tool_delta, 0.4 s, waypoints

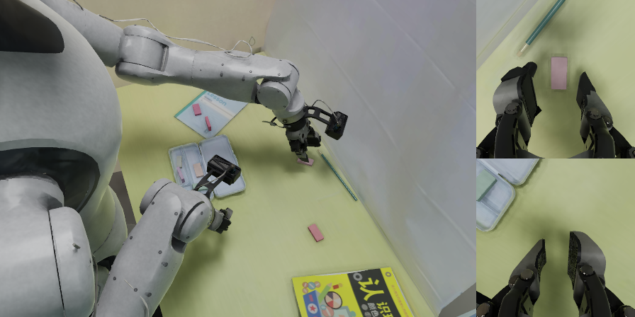R -42 774 376, 25 88 40, 84 1 -54, 23. L 194 812 588, 40 91 -12, -36 4 -93, 39. Camera 859, 0 82 57, 100 0 0

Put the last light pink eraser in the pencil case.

R500500500500500500499 L486502529500500500499
